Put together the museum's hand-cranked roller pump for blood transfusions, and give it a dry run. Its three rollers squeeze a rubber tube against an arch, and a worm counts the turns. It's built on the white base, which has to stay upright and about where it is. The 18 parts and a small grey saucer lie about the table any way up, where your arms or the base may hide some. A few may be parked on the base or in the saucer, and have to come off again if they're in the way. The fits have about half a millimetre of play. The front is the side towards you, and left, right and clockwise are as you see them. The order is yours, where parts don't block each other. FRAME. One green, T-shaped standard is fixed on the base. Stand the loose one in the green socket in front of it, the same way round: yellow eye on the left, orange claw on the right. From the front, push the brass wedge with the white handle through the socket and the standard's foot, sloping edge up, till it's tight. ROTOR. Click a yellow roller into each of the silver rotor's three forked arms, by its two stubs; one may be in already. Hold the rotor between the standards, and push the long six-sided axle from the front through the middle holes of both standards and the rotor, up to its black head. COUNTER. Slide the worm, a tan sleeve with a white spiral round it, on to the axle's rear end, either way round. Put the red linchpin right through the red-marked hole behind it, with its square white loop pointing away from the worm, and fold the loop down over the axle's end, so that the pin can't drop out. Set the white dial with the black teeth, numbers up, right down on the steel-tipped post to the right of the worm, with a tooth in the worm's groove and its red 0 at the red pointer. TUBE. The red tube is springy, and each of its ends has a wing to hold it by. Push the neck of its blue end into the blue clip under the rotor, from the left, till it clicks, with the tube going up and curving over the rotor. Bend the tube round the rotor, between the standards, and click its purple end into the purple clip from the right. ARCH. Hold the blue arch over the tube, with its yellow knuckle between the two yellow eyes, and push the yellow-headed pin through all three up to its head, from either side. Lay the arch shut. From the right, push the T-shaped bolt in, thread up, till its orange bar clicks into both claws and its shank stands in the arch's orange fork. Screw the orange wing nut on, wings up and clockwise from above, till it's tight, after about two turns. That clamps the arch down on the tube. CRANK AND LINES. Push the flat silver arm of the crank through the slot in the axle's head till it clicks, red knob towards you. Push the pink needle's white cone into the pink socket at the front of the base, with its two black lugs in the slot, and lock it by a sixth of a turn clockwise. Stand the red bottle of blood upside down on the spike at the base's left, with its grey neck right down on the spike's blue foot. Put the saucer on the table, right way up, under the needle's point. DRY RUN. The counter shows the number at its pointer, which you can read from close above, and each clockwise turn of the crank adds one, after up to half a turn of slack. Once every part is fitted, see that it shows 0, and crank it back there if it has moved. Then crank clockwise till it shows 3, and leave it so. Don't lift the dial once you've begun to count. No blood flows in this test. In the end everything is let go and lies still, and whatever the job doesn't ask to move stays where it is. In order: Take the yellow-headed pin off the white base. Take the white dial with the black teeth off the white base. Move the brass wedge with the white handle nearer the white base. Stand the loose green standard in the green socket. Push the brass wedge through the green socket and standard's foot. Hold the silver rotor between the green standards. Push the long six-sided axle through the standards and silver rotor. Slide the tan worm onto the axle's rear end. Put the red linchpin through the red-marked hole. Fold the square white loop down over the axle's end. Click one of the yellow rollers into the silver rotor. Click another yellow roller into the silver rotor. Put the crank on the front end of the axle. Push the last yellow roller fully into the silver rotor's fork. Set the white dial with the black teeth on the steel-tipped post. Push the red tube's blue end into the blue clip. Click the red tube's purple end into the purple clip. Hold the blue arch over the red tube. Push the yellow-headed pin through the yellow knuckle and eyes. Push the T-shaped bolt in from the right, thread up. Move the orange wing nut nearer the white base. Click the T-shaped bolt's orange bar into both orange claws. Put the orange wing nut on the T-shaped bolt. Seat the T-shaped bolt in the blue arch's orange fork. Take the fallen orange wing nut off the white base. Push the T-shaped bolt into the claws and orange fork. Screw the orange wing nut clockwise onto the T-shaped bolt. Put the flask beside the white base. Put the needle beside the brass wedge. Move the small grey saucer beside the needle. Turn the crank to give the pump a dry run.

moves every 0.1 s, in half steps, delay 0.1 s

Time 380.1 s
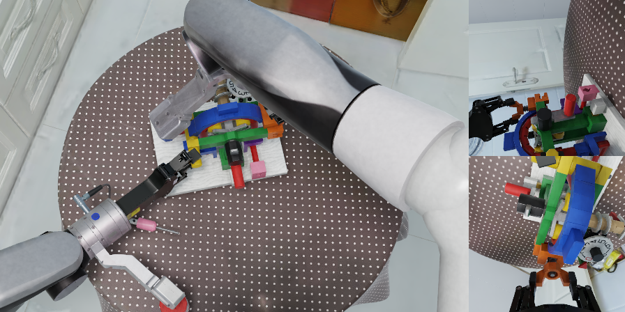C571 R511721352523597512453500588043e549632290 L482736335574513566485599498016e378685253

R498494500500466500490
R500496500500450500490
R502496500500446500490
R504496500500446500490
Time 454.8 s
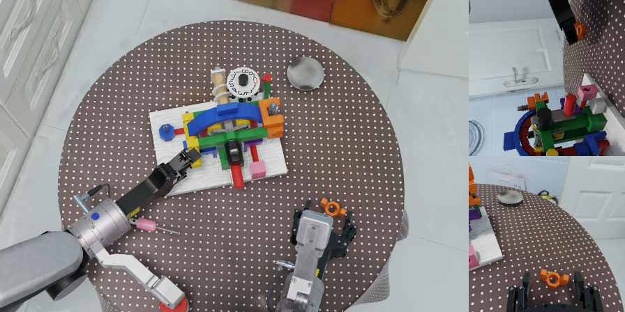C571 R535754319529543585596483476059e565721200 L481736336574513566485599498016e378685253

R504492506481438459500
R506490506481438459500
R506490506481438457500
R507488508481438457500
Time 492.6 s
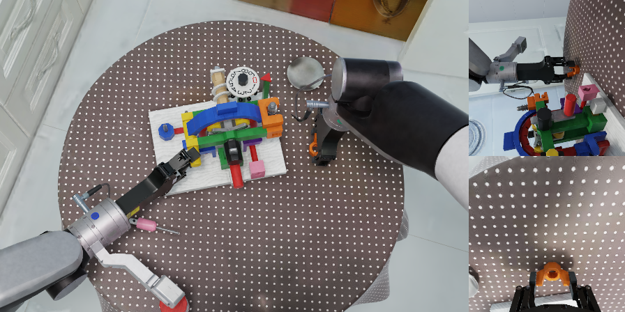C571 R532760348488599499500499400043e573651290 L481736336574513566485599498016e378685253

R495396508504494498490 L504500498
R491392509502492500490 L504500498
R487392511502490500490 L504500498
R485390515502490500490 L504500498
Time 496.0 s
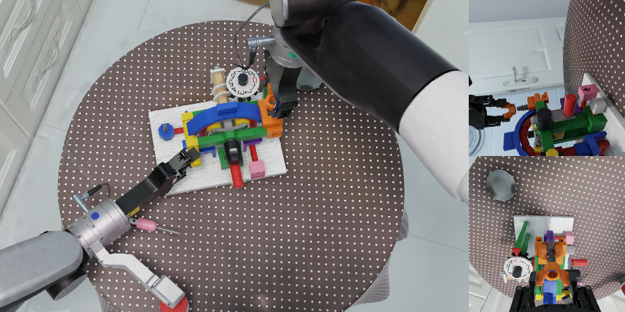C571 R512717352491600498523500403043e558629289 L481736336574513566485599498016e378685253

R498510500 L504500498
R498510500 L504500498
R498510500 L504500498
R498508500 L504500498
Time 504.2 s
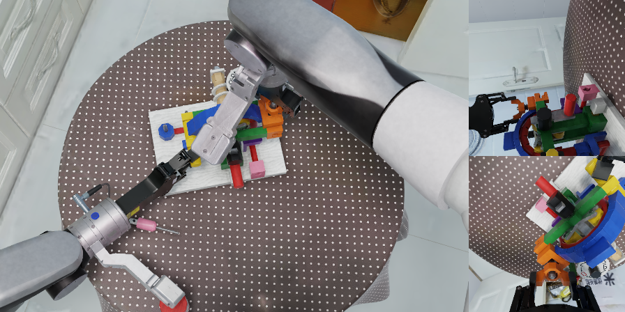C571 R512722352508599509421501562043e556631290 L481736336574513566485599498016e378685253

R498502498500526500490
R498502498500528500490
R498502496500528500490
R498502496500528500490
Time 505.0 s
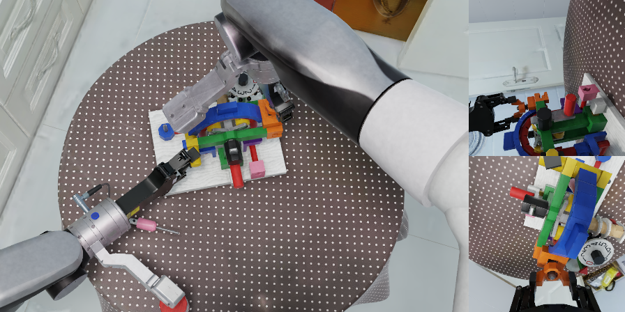C571 R512722352511599506453500588043e553632290 L481736336574513566485599498016e378685253

R496502496500528500490
R496502496500526500490
R496502496500526500490
R496502496500528498490
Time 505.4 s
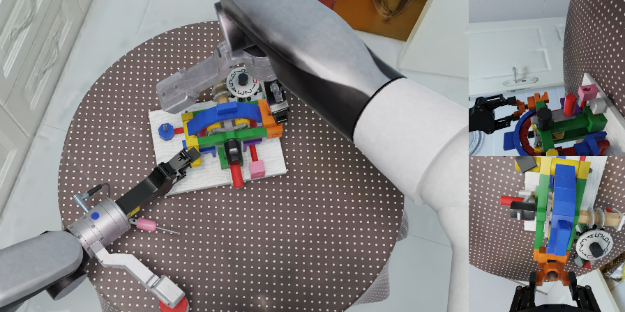C571 R512722352512599504472500596043e551634291 L481736336574513566485599498016e378685253

R496502496498528498490
R496502496498528500490
R498502498500528500490
R498502498500528500490
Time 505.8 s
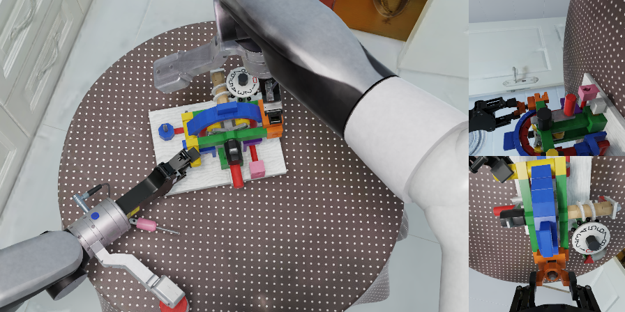C571 R512722352513599501493500600043e549635291 L481736336574513566485599498016e378685253

R496502496500528500490
R496502496500528500490
R496502496500528500490
R496502498500518500490
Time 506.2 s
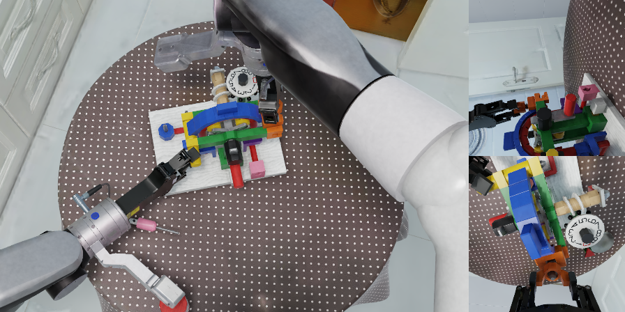C571 R512722352513599499514499599043e548636291 L481736336574513566485599498016e378685253

R496502498500508500490
R496502496
R496502496
R496502498
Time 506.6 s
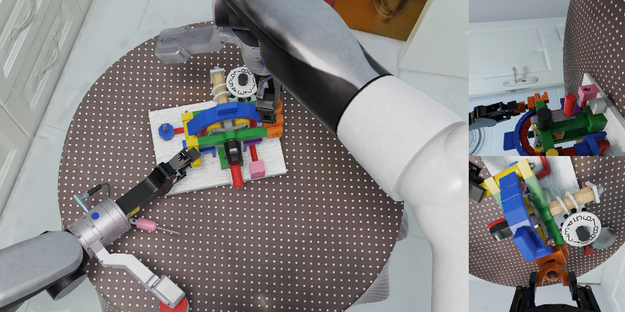C571 R512722352513599498520499598043e548637291 L481736336574513566485599498016e378685253

R498502498
R498502496
R498502496
R498502496
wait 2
R496502498500508500490
R496502498500516500490
R494502496500520500490
R494502498502522500490
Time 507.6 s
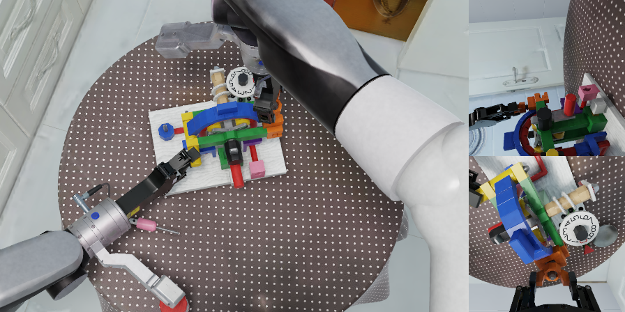C571 R512722352513599498528498596043e547637291 L481736336574513566485599498016e379685253

R494502498502524500490
R496502498500524498490e482498497
R496500498500520498490e480496497
R498500498502514498490
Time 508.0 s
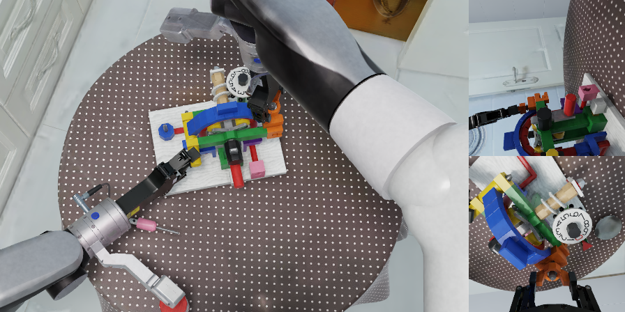C571 R511723352513599496544498590043e545638292 L481736336574513566485599498016e379685253

R498500498500508500490
hold
hold
hold
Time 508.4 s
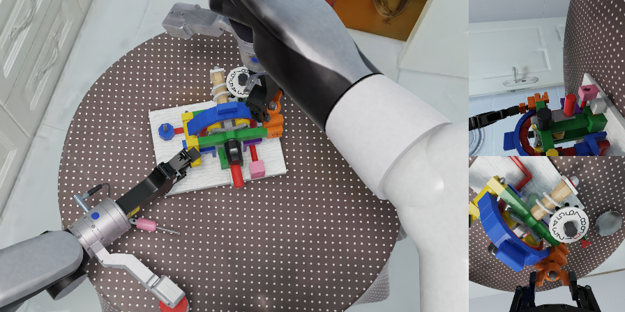C571 R511723352513599496548497587043e544638291 L481736336574513566485599498016e379685253

hold
hold
hold
R498500498500500500507
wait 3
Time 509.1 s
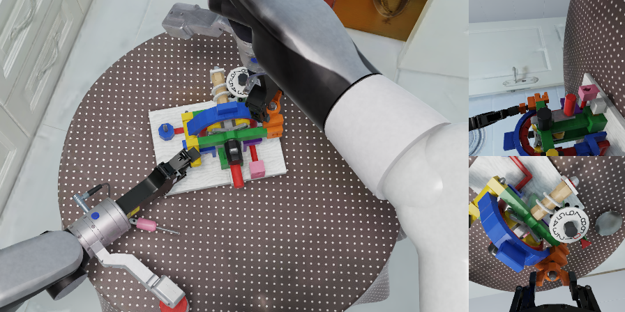C571 R511723352514599496549497587043e544638291 L481736336574513566485599498016e379685253

hold
R498500500500500500509
hold
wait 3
R500500500500500500514
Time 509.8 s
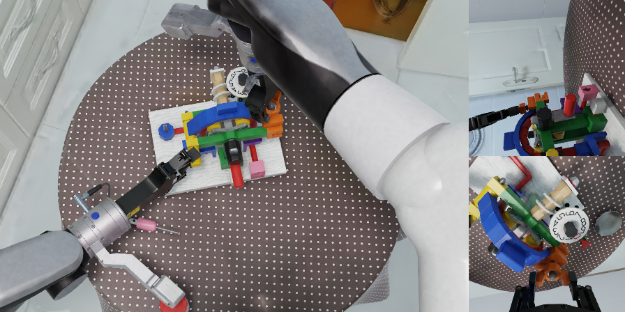C571 R511723352514599496549497587044e544638291 L481736336574513566485599498016e379685253

hold
R502500500500500500496
R502500500500500500488
R502498502500500500491
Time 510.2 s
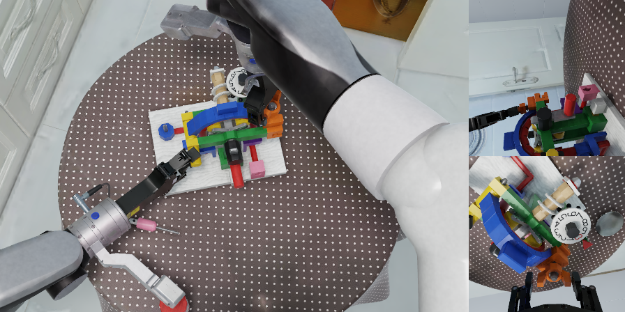C571 R511723352514599496548497587049e544638291 L481736336574513566485599498016e379685253

hold
hold
hold
hold
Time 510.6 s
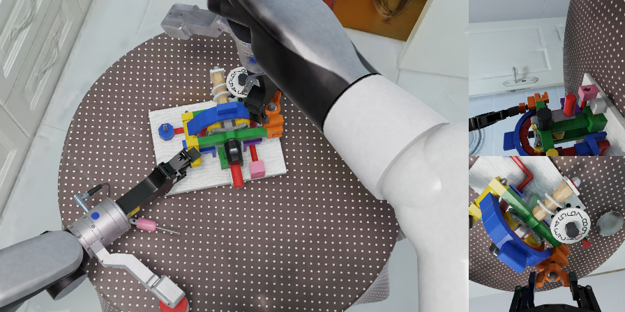C571 R511723352513599496549497587044e544638291 L481736336574513566485599498016e379685253

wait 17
R500500500500500500505
R500500500500500500505
hold
hold
hold
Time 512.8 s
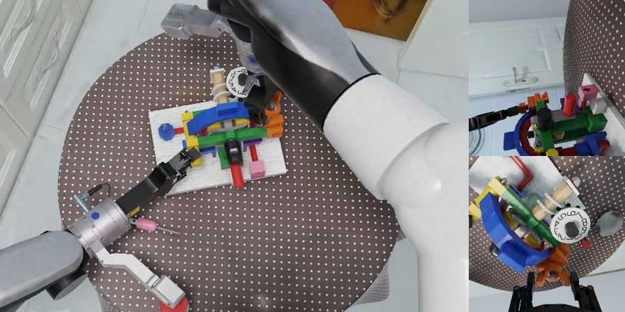C571 R511723352514599496548497587048e544638291 L481736336574513566485599498016e379685253

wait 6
R500500500500500500512
R500500500500500500512
R500500500500500500508
hold
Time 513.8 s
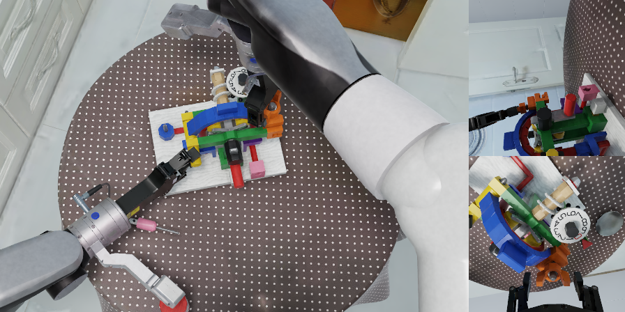C571 R511723352514599496548497587059e544638291 L481736336574513566485599498016e379685253

hold
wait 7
R500494500
R500488500
R500482500
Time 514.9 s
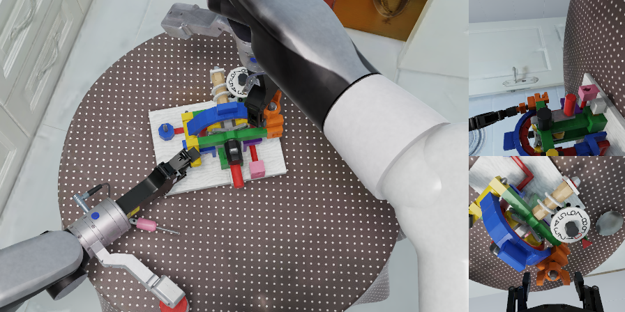C571 R511722352513599495549497587060e544638291 L481736336574513566485599498016e379685253

R500478500
R500478500
R500478500
R500488500500488498500
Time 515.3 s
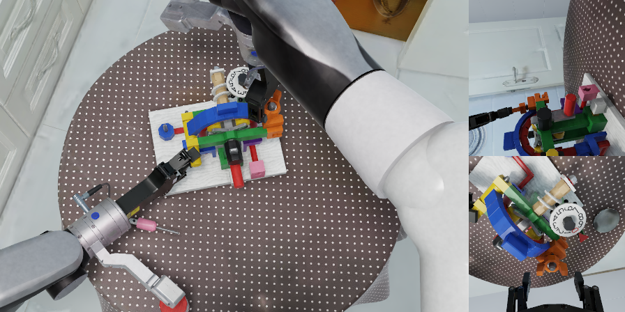C571 R511718352513599495549497587060e544635291 L481736336574513566485599498016e379685253

R500496500500476498500
R498500498500470498500
R500500498500470498500
R504500500500470498500
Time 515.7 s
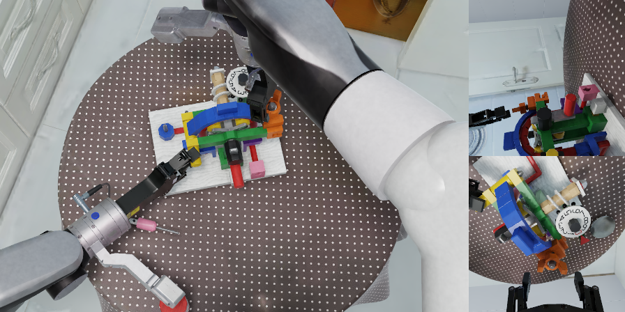C571 R510717352515599498535497594060e544633290 L481736336574513566485599498016e379685253

R504500500500470498500
R504498502500470498500
R502498502498468500500
R502500500498466500500
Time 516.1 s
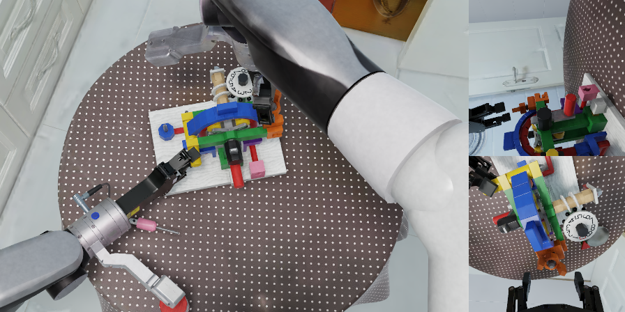C571 R510717352516599501510497599060e545631290 L481736336574513566485599498016e379685253

R504500500500466498500
R502500500500466498500
R502498500498466498500
R502498502498466498500
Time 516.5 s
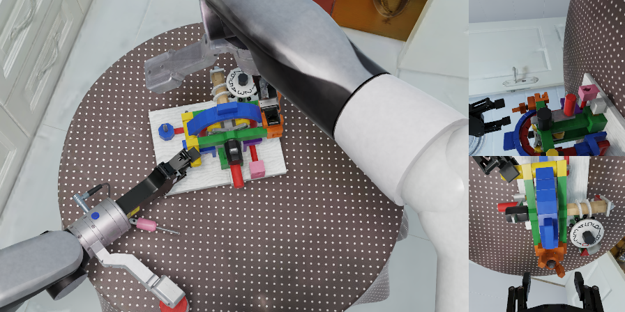C571 R510717352516599504484498599060e547629289 L481736336574513566485599498016e379685253

R504500500498464498500
R504500500498464498500e522500501
R502500502500464500500e522500501
R498502496496462502500
